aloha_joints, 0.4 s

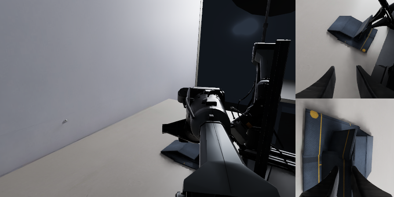R joints 106 68 -9 -66 50 60, 116 -142 84, 64 30 -71, 74 2 67, 17. L joints -62 32 -31 2 43 -4, 95 136 233, 38 -66 -64, -87 -50 0, 29. Camera -127 648 513, 56 -77 -30, -81 -59 0
[-1.083, 0.562, -0.533, 0.040, 0.759, -0.063, 0.30, 1.846, 1.193, -0.151, -1.152, 0.873, 1.046, 0.17]

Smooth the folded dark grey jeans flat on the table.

[-1.083, 0.562, -0.533, 0.040, 0.759, -0.063, 0.31, 1.846, 1.193, -0.151, -1.139, 0.848, 1.044, 0.31]
